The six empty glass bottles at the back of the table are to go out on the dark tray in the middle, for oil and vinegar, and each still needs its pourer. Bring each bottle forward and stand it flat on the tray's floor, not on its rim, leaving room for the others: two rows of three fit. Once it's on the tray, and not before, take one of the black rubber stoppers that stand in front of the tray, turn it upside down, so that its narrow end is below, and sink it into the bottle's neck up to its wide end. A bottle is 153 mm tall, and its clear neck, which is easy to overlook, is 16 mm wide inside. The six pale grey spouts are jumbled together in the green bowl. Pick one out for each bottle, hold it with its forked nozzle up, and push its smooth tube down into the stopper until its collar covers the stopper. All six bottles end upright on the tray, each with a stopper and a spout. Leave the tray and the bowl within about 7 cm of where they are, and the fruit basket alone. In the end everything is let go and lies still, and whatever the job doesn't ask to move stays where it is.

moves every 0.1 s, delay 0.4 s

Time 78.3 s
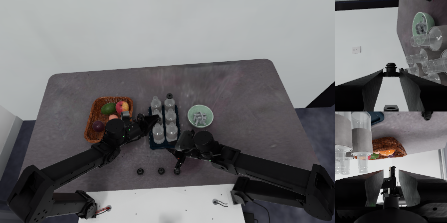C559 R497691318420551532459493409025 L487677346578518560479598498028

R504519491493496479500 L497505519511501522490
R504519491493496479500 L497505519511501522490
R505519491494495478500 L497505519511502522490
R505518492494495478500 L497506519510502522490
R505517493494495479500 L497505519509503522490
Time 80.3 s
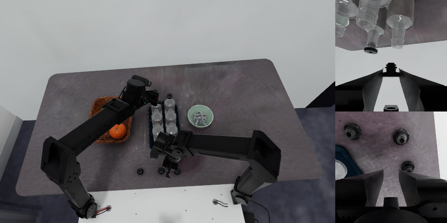C559 R500715310483598506470500405025 L483680379542557570412509546028

L500511502500501504490
L500507501
L500505501
L501503500
L501503500
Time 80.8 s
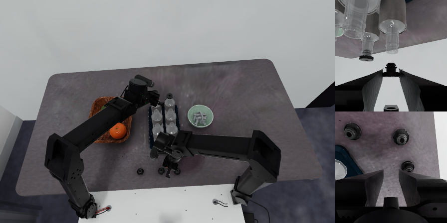C559 R500715310484598506470500405025 L483683380540560569413501549028

L501504500
L501504500
L501503500
hold
hold
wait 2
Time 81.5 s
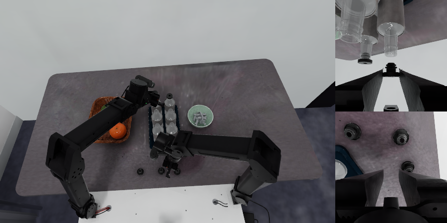C559 R500715310484598506470500405025 L483685381539561569413500549028

R488506493 L500502499
R477513486 L500504499
R479511487 L500503499
R483513491 L500502500
R484515494 L500503500
R484517492 L500504500
R489510496 L500503500
R494509500 L500504501
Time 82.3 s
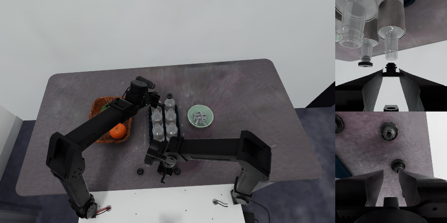C559 R494719305485599505471500404025 L483686381539561569413500549028

R497510502 L500504501
R499512501 L500505500
R501509501 L500503500
R501504501 L500504501
R501502501 L500506501
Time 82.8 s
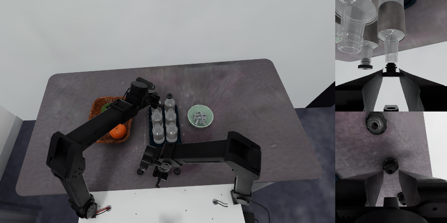C559 R490725303484599505471500404025 L483688381539561569413500549028

R501502501 L500506500
R501502501500501501475 L500506500
R501502501500501501475 L500506501
R501501500499501500486 L500506500
R500499500499500500487 L500503500
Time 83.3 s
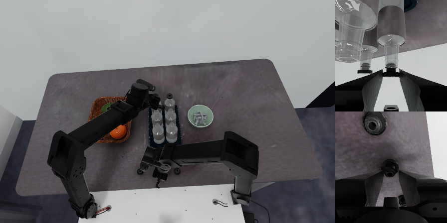C559 R489727303483598506471501404025 L483691381539561569413499549028

R500499500499500500487
hold
hold
hold
hold
